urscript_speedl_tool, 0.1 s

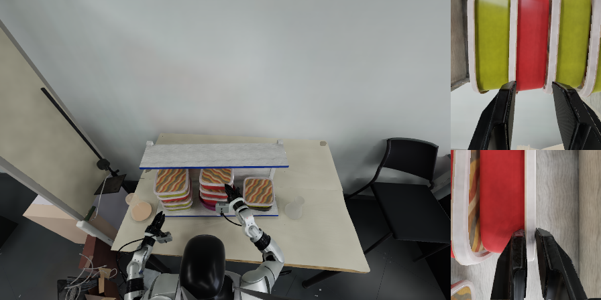R -7 782 461, -47 9 88, 3 -99 12, 9. L -300 876 372, 28 -1 96, 1 100 0, 30. Camera 1016, -1 76 65, 100 1 0

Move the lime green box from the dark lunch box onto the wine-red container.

speedl(in_tool([0.007, 0.090, -0.020, 0.04, 0.02, -0.10]), a=5) # right
rq_move(255) # right
speedl(in_tool([0.001, -0.003, -0.001, 0.00, 0.00, 0.00]), a=5) # left
rq_move(164) # left
